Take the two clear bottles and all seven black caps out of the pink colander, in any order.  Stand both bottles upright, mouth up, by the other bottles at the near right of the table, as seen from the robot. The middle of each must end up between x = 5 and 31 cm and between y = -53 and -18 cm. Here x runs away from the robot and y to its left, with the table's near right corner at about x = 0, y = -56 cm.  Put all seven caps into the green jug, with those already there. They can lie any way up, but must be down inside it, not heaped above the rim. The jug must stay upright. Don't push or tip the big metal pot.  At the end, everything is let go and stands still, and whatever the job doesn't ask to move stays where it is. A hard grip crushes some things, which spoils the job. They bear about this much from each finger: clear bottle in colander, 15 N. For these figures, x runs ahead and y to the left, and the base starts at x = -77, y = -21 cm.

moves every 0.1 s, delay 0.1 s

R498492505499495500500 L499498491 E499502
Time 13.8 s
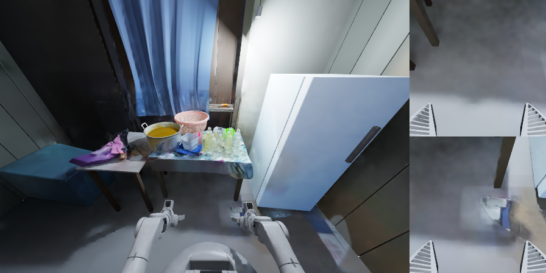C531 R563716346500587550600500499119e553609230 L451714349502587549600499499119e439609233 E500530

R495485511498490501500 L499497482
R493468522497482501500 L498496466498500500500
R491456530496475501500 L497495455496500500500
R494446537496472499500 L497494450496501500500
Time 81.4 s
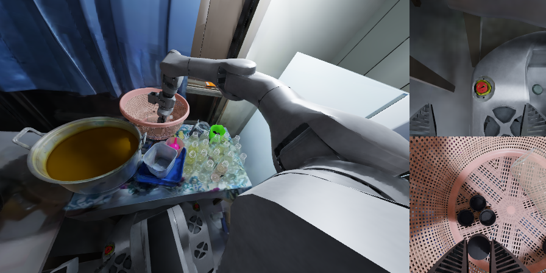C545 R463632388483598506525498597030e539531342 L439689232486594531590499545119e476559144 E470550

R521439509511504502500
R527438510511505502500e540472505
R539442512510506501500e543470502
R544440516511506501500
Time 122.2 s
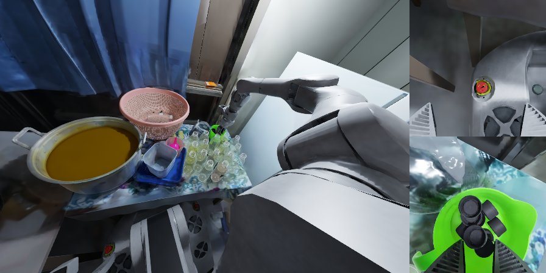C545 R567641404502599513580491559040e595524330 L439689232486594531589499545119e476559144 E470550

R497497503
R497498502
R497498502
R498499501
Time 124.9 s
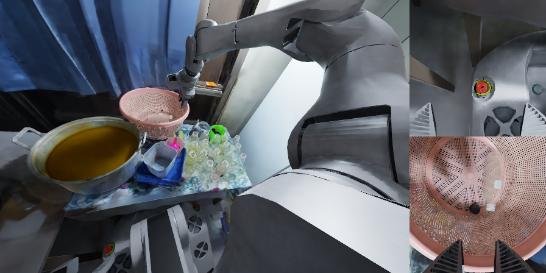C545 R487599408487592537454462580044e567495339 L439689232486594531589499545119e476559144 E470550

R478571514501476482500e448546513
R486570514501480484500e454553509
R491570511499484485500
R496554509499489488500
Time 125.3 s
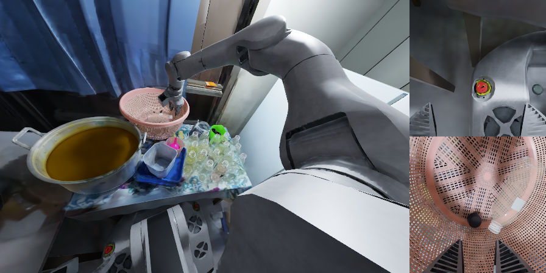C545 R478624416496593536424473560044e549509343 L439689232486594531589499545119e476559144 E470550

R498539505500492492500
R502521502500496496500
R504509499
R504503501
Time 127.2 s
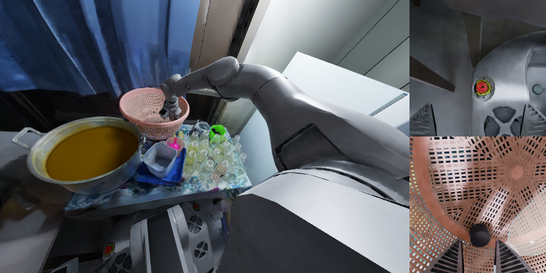C545 R478647423503593537413484547044e536531341 L439689232486594531589499545119e476559144 E470550

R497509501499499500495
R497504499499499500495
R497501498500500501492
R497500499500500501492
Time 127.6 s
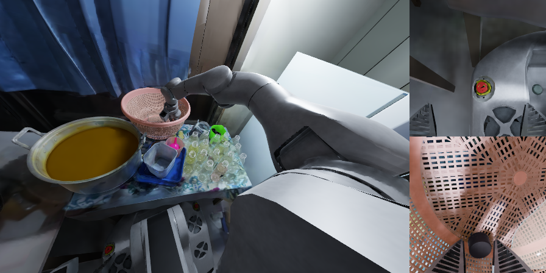C545 R478651423503593536413485546038e534536339 L439689232486594531589499545119e476559144 E470550

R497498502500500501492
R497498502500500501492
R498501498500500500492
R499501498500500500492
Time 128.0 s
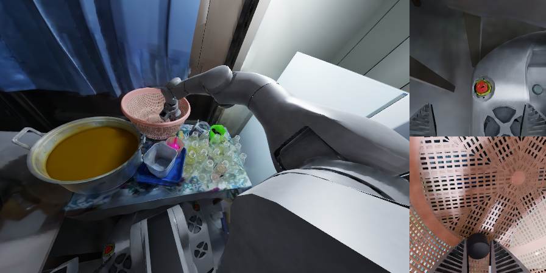C545 R478650424502593537413484546030e534536339 L439689232486594531589499545119e476559144 E470550

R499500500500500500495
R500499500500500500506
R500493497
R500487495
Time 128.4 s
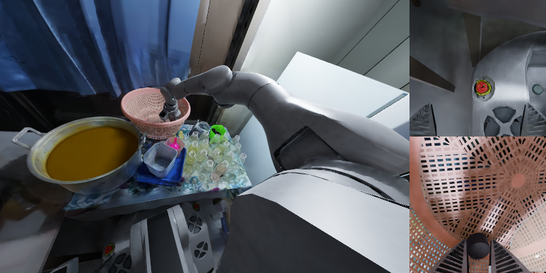C545 R477650423502593536413484546030e534535339 L439689232486594531589499545119e476559144 E470550

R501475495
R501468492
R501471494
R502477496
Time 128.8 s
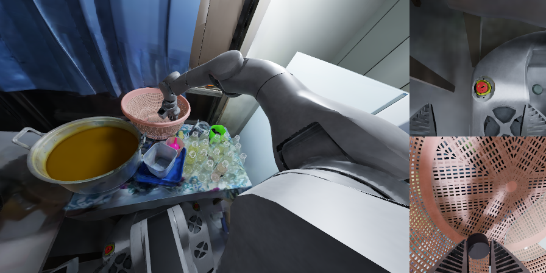C545 R477642419502593536412484546030e537526342 L439689232486594531589499545119e476559144 E470550

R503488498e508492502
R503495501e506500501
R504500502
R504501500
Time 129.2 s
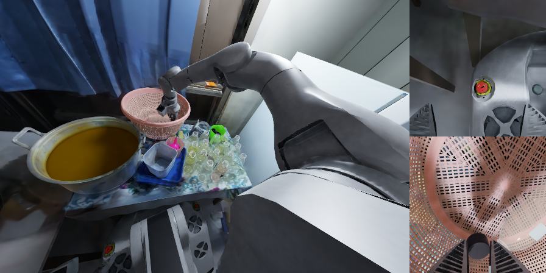C545 R477637418502593536413484546030e539522342 L439689232486594531589499545119e476559144 E470550

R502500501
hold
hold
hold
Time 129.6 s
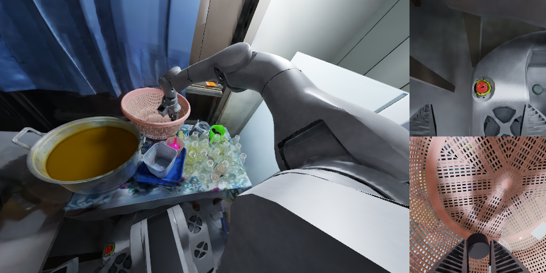C545 R477637418502593537413484546030e539522343 L439689232486594531589499545119e476559144 E470550

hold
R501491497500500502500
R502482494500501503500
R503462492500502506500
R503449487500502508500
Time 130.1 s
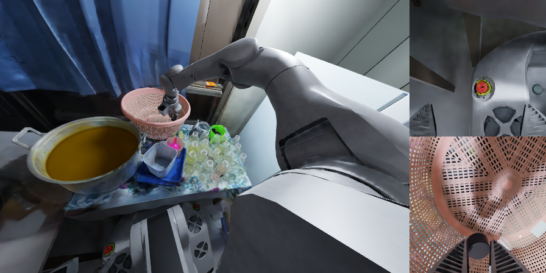C545 R478633416500593536413482547030e544517343 L439689232486594531589499545119e476559144 E470550

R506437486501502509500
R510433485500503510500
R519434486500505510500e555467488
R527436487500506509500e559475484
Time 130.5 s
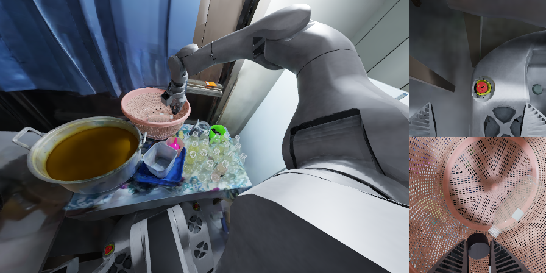C545 R481610408490593535417473549030e560501341 L439689232486594531589499545119e476559144 E470550

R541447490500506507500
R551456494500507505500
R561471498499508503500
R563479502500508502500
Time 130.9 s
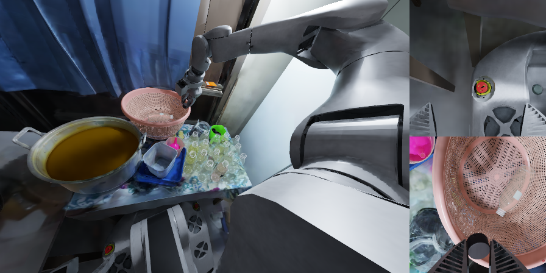C545 R500593404487593535424468557030e582494334 L439689232486594531589499545119e476559144 E470550

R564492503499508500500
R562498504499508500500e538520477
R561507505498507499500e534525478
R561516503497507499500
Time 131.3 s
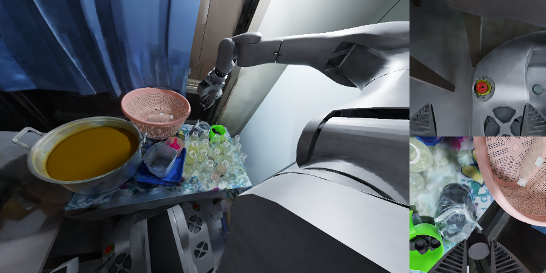C545 R527591406493593535430470565030e599499324 L439689232486594531589499545119e476559144 E470550

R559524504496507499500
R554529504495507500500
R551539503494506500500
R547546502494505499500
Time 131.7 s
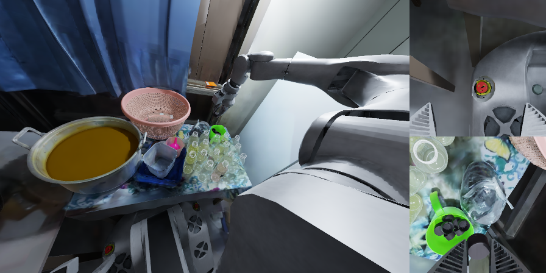C545 R551602407498595530436476573030e607508318 L439689232486594531589499545119e476559144 E470550

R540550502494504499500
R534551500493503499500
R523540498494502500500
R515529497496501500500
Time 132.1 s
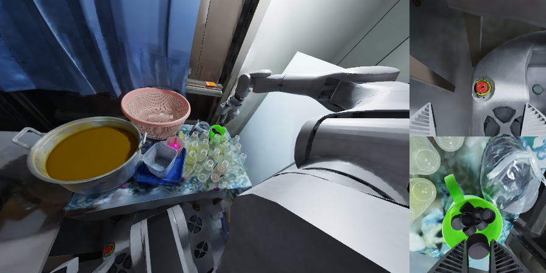C545 R566620409500598522440483578030e607513319 L439689232486594531589499545119e476559144 E470550

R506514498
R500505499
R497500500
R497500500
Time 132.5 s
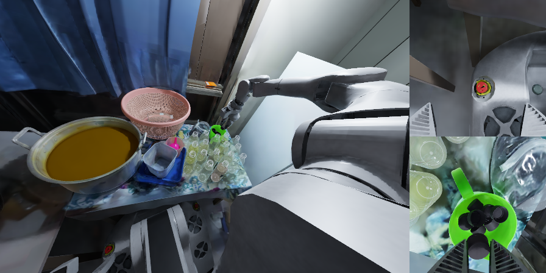C545 R570626408501598520440485579030e606514320 L439689232486594531589499545119e476559144 E470550

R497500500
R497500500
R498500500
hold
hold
